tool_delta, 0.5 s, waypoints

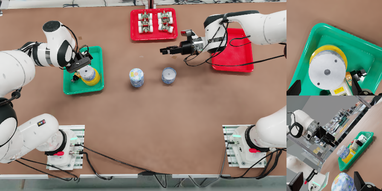R 73 846 531, -99 3 -14, -6 78 62, 89. L -379 896 466, 0 100 -2, -85 0 -52, 89. Camera 1051, -3 95 31, 100 3 0

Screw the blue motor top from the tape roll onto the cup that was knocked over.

R503459469495516527500 L504501492500498497500
